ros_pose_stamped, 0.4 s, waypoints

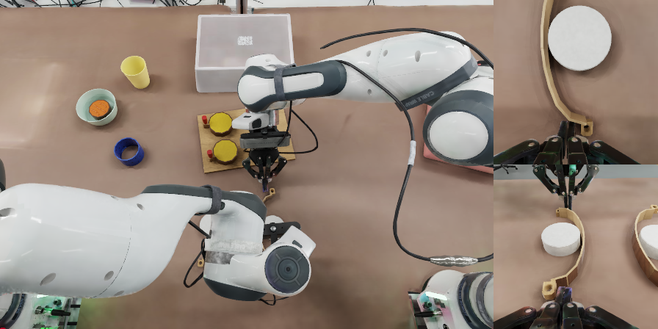R 293 -61 21, -79 -5 -61, -7 100 0, 0. L 72 -79 22, 8 0 -100, 8 -100 0, 0. Camera 19 -15 867, 37 1 -93, 0 -100 0
right_pose: {position: {x: 0.2930, y: -0.0606, z: 0.0207}, orientation: {x: 0.030, y: -0.896, z: 0.015, w: 0.442}}
right_gripper: {position: 0.0000}
left_pose: {position: {x: 0.0720, y: -0.0789, z: 0.0220}, orientation: {x: -0.998, y: -0.040, z: -0.041, w: 0.000}}
left_gripper: {position: 0.0000}

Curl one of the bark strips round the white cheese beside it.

right_pose: {position: {x: 0.2733, y: -0.0953, z: 0.0222}, orientation: {x: 0.042, y: -0.898, z: 0.018, w: 0.437}}
right_gripper: {position: 0.0002}
left_pose: {position: {x: 0.0924, y: -0.1122, z: 0.0150}, orientation: {x: -0.999, y: -0.036, z: -0.039, w: 0.004}}
